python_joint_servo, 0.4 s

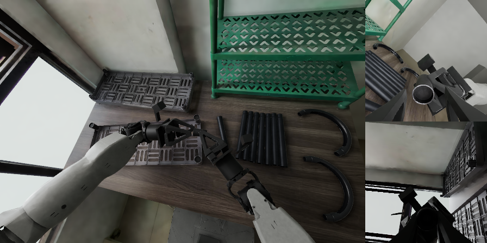R joints 5 -24 37 98 -100 -7 15, 478 53 180, 69 72 6, 9 0 -100, 22. L joints 8 38 -35 -81 64 17 65, 483 99 185, 13 -98 13, -71 0 71, 45. Camera 333 -2 623, 37 27 -89, 21 -96 -20
right.servo_j([0.082, -0.415, 0.654, 1.703, -1.753, -0.120, 0.263])
right.gripper.move(0.022)
left.servo_j([0.142, 0.661, -0.608, -1.422, 1.123, 0.301, 1.132])
left.gripper.move(0.045)

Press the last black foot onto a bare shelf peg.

right.gripper.move(0.000)
left.servo_j([0.148, 0.654, -0.617, -1.421, 1.115, 0.307, 1.123])
left.gripper.move(0.046)
